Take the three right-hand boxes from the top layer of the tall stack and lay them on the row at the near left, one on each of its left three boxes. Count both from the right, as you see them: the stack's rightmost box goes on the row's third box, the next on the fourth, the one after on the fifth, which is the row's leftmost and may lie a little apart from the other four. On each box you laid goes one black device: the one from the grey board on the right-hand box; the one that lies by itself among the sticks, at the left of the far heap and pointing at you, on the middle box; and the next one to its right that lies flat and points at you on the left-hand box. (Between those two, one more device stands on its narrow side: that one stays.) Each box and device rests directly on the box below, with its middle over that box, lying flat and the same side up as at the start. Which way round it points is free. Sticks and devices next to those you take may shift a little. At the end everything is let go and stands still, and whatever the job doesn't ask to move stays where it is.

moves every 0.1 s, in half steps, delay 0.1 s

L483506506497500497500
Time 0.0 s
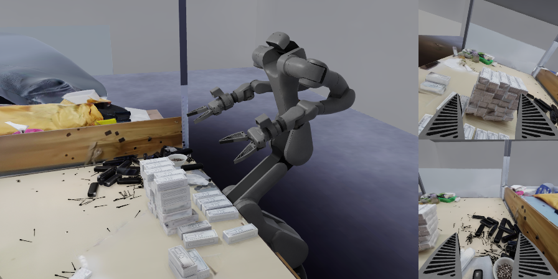C520 R473660758412536470468501595119e634617794 L517657635411534468457468585119e665619706

L465510513495502496500
L439516522489504494495e484568426
L419522530486504491495e464592410
L402524541483506488489
L392524539483504488489
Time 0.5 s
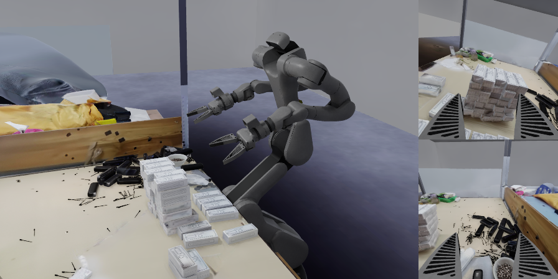C520 R473660758412536470468501595119e634617794 L502662642414538466457479588110e655635694

L389524536481504489489
L388522534481504489489e371588451
L395520532483504489489
L402516528484504492489
L425512519488502493489
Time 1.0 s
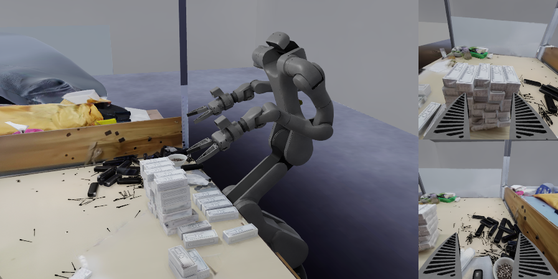C520 R473660758412536470468501595119e634617794 L479669651416542464458494591089e631654685

L445508512491502495489
L471502504494500498489
L490498498498500499493
hold
hold
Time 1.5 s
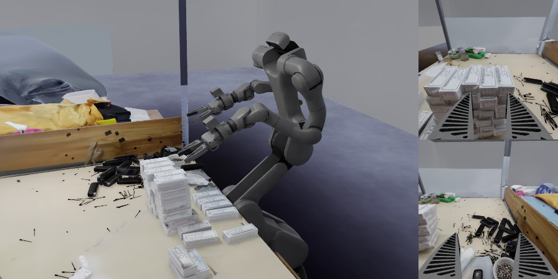C520 R473660758412536470468501595119e634617794 L470671654417542463459500591071e619658683

hold
hold
hold
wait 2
L488514493
L474526489
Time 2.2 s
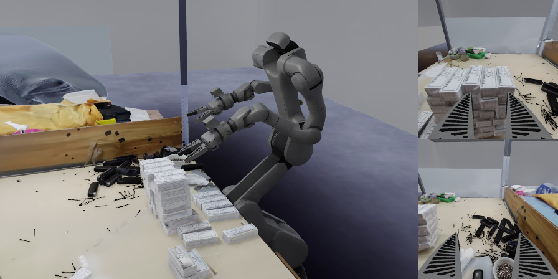C520 R473660758412536470468501595119e634617794 L469671653417542463459501591071e617659682

L464530487
L462526486
L466516488
L471508492
L473502492
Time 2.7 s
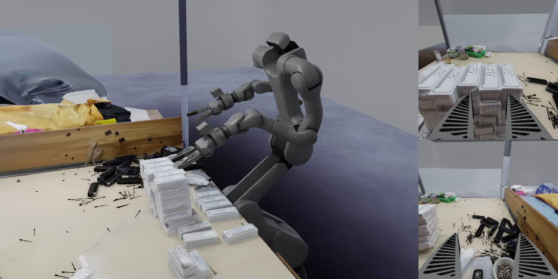C520 R473660758412536470468501595119e634617794 L462677650418543463459501591071e613659681

L474500490e476504478
L476500491e477504477
L481502487
L488502491
L493502495
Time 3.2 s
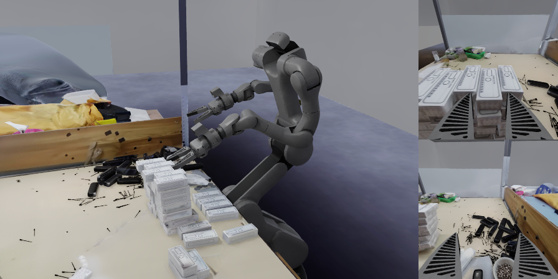C520 R473660758412536470468501595119e634617794 L457676648417542463460500591071e608660677

L496504499498500499495
L500506500498500499495
L500504500500500500489
L501502498500498500489
L501502498500498500489
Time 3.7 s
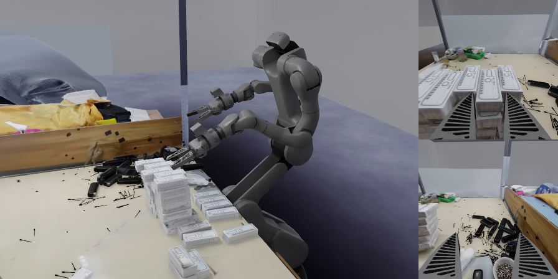C520 R473660758412536470468501595119e634617794 L456677647417542463460500591058e607660677

L500502500500500500489e501500492
L500502500500500500489e502500490
L500502500498500499495
L500502500500500500495
L500502500500500500495
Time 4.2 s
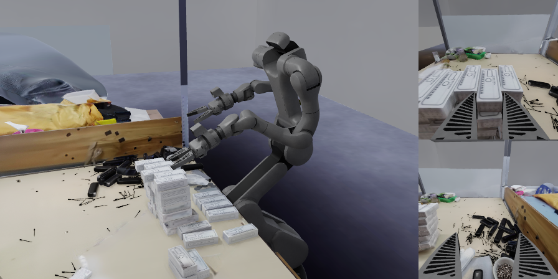C520 R473660758412536470468501595119e634617794 L456677647417542463459501591054e607660676

L500502500500500500505
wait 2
L512480507
L526460511
L539436514
L548424515
L554440503
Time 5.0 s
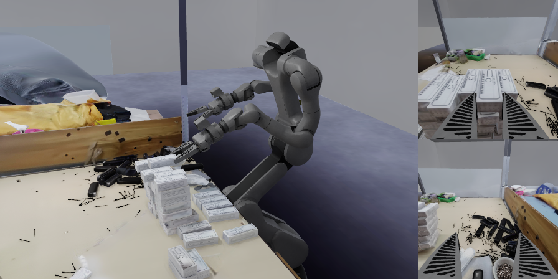C520 R473660758412536470468501595119e634617794 L461668650417542463460501592054e609660677

L559462490500500500500
L582486473501502498500
L602496467500504500500
L618504462498506499500
L626504463500508500500
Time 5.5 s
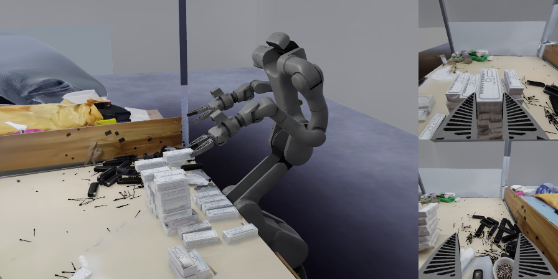C520 R473660758412536470468501595119e634617794 L480661644417542464461501592054e626655676

L628514464501508498500
L629524468501508498500
L616550474501508498500
L604574478501508498500
L585606484503506497500
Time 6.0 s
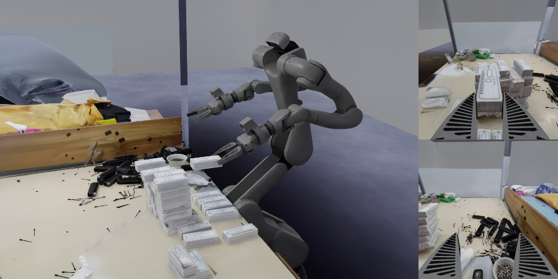C520 R473660758412536470468501595119e634617794 L509667634414541469467501594054e663632678

L566620488503506497500
L544624490
L530620494500504500500
L516592497
L507564498499504502500
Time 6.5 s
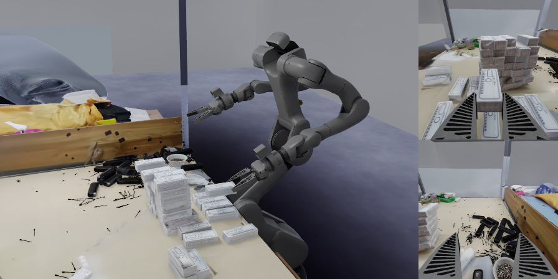C520 R473660758412536470468501595119e634617794 L522696631414543473470500595054e670623680

L500528500
L496506499
L496494501
L496494501
L496494501
L496494501
L497496501
L497496501
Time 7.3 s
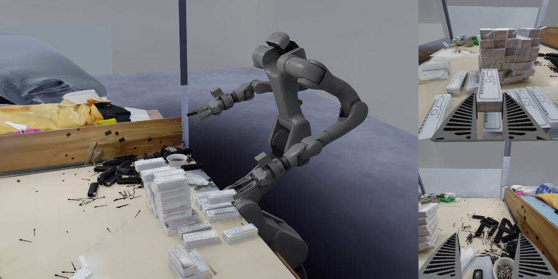C520 R473660758412536470468501595119e634617794 L523703631413542474471500596054e668626678

hold
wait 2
L498518499
L498538499
L501554498
L501556498
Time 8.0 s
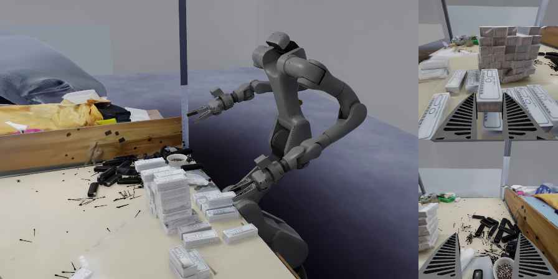C520 R473660758412536470468501595119e634617794 L523707630413542474472500596054e667628678

L501544498
L500532500
L500524500
L500524500
L502516501
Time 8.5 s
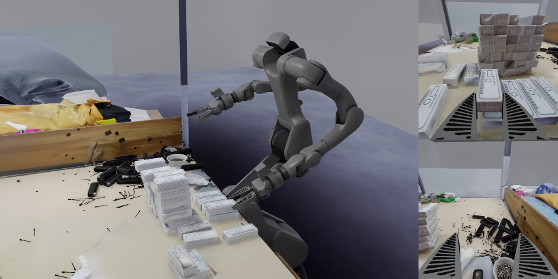C520 R473660758412536470468501595119e634617794 L523715630413542474472500596054e664632677

L502508501
hold
hold
hold
hold
hold
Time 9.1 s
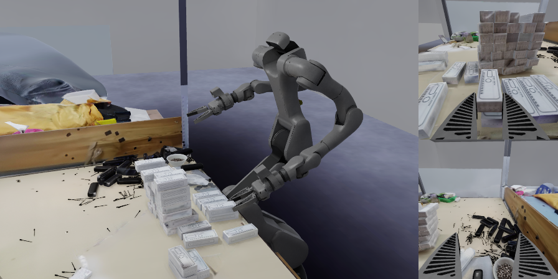C520 R473660758412536470468501595119e634617794 L523717630413542474472500596054e663633677

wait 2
L500500500498500499517
L500500500498500499517
L501498498500500500512
hold
L508476501
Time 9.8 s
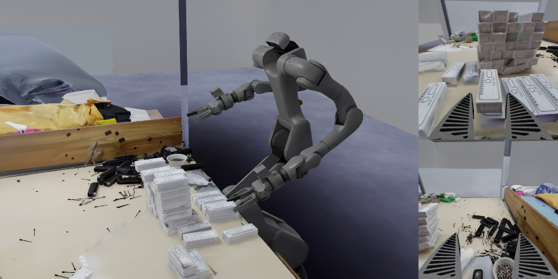C520 R473660758412536470468501595119e634617794 L523717630413542474472501596069e663632677

L515454505
L516440508
L512432509
L482430508501496496500
L454432509501494496500
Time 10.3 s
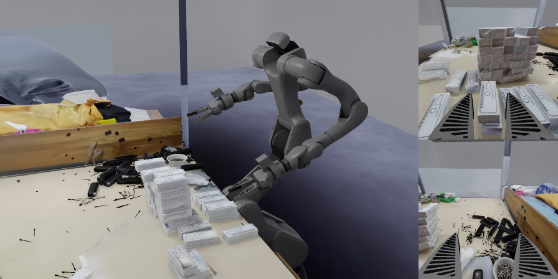C520 R473660758412536470468501595119e634617794 L523703632413542474472501596069e667627678

L428420510501496496500
L413408506501494498500
L402402505499494497500
L398404499499494497500
L389412494501494498500
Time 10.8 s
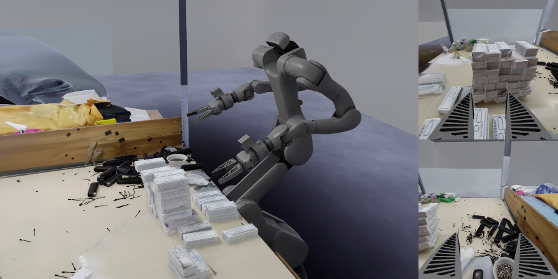C520 R473660758412536470468501595119e634617794 L505684635416546471467500595069e657637677

L382418491500494500500
L373428486498492499500
L368436482498492499500
L363452478500494500500
L362462475500494500500
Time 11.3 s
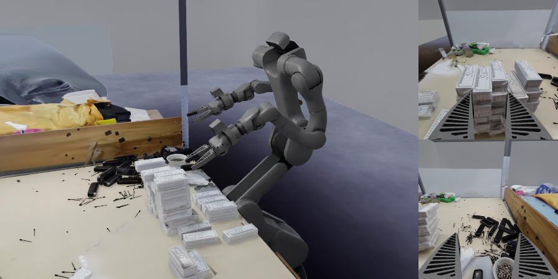C520 R473660758412536470468501595119e634617794 L475669633419548467462501593069e618658670

L368472476501494498500
L374478478501494498500
L402484483
L425488490500496500500
L462492493
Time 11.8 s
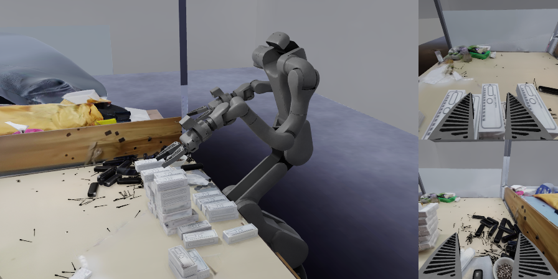C520 R473660758412536470468501595119e634617794 L447665628421550464459501591069e584658667

L485494499
hold
hold
hold
L487508489
L470514483
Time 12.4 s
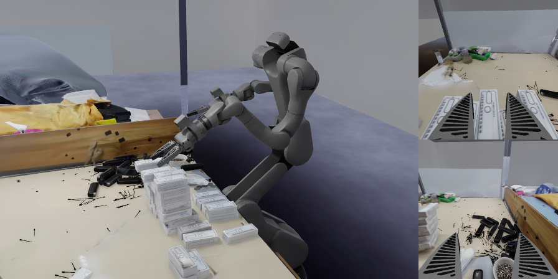C520 R473660758412536470468501595119e634617794 L443664628422550463458501591069e579657667

L456520475
L446524474
L458526481
L472526490502500501500
L486528497
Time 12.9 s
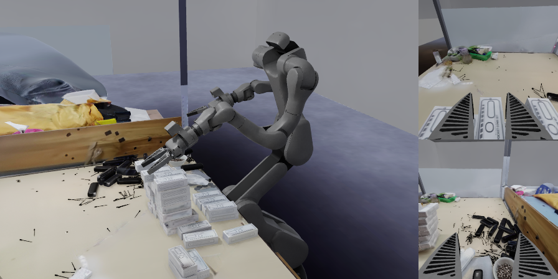C520 R473660758412536470468501595119e634617794 L434670622422550462457502590069e575655663

L493528502e509500486
L499520504e510500484
L506514496
L503508499501502498495
L501508503501502498495
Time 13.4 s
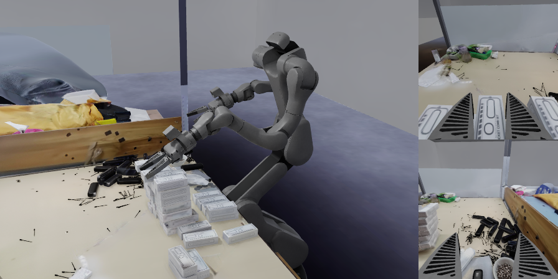C520 R473660758412536470468501595119e634617794 L433674622422550462457501590069e576655661

L501506503501500498489
L501504503500500500489
L501504503500500500489
L502504501500500500489
L502504501501500498489
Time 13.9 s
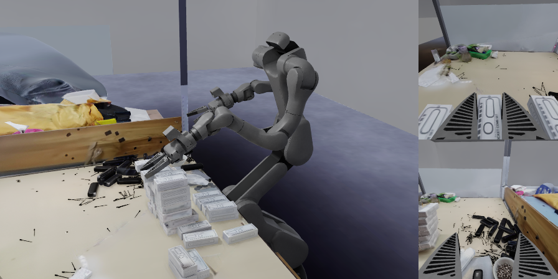C520 R473660758412536470468501595119e634617794 L433674622422550462457501590052e576655661

L502502501501500498495
L502502501500500500495
L502502501500500500495
L502502501500500500505
hold
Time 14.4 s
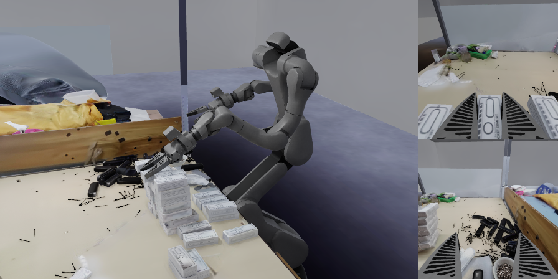C520 R473660758412536470468501595119e634617794 L433674622422550462457501590051e576655661

hold
L512480507
L525460513
L536434517
L544422520
L550438508
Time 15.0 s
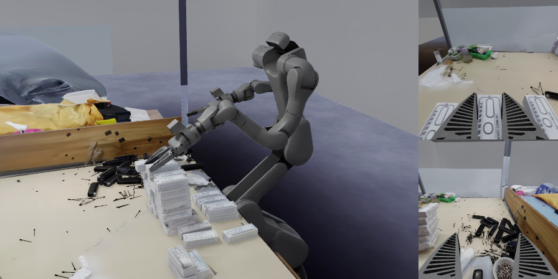C520 R473660758412536470468501595119e634617794 L439666624422550462457501590051e577656662

L554460492
L576484468
L598496446e603494393
L618502428e621486395
L634498417e639482416
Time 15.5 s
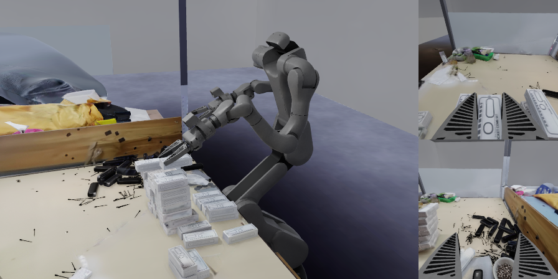C520 R473660758412536470468501595119e634617794 L455660620421550464458499591051e590656655

L641498415e653476443
L629504432
L620518446
L617530449
L610560455e672410496
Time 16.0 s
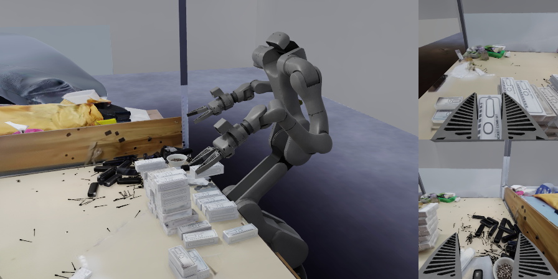C520 R473660758412536470468501595119e634617794 L487661599422549462456500590051e626649644

L605580457e656404510
L596608465
L582622473
L568626478
L561622480
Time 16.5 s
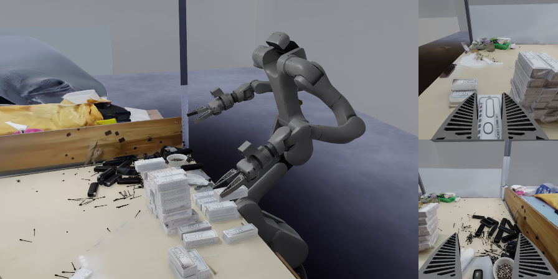C520 R473660758412536470468501595119e634617794 L511686589422550462457501590051e656632648

L544594484
L532568488
L513530494
L505508498
hold
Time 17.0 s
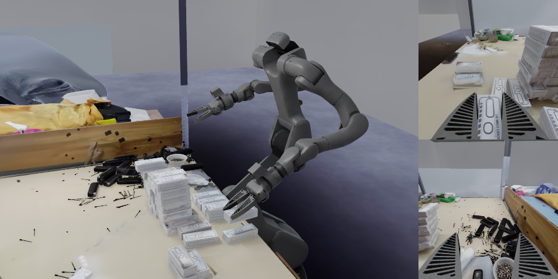C520 R473660758412536470468501595119e634617794 L517700587422550462457501590051e658631651

hold
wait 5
L498518499
L498538499
L497550501
L496550499
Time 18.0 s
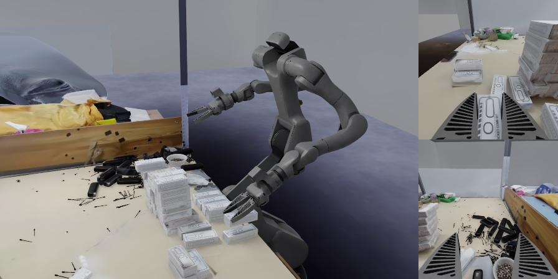C520 R473660758412536470468501595119e634617794 L518707587422550463457501590051e657632651

L496538499
L497524497
L496518499
L496518501
L496510501
